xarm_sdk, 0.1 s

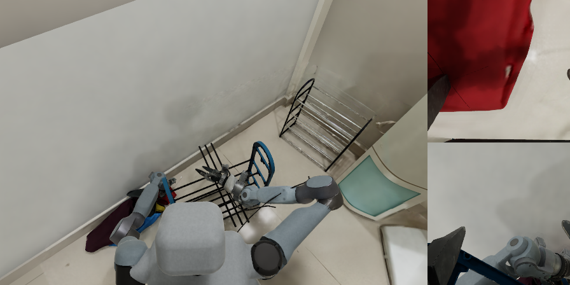R 466 7 484, 53 85 0, 54 -34 -77, 92. L 533 229 45, 20 -6 -98, 77 -61 20, 101. Camera -90 -47 1591, 54 -2 -84, -4 -100 0
right.set_servo_cartesian([466.5, 7.3, 484.0, -89.9, -39.6, -32.3])
right.set_gripper_position(773)
left.set_servo_cartesian([533.1, 228.6, 45.3, 168.6, -4.1, 52.2])
left.set_gripper_position(850)

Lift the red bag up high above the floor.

right.set_servo_cartesian([466.4, 7.4, 484.1, -89.9, -39.6, -32.2])
right.set_gripper_position(779)
left.set_servo_cartesian([539.2, 218.3, 48.4, 165.7, -3.5, 51.4])
